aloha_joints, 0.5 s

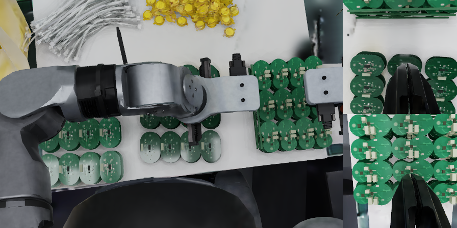R joints -44 -89 67 4 31 -10 56, 205 -232 58, -2 44 -90, 100 0 -2, 0. L joints -82 20 -72 -6 -69 69 -3, 205 -81 59, 1 -41 -91, -100 -1 -1, 0. Camera 100 -2 726, 15 -1 -99, -6 -100 0
[-1.423, 0.349, -1.265, -0.098, -1.208, 1.205, -0.047, 0.00, -0.770, -1.561, 1.175, 0.069, 0.545, -0.171, 0.977, 0.00]

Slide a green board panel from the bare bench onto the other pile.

[-1.380, 0.538, -1.273, -0.287, -1.200, 1.178, -0.061, 0.00, -0.814, -1.555, 1.174, -0.151, 0.532, 0.044, 0.892, 0.00]
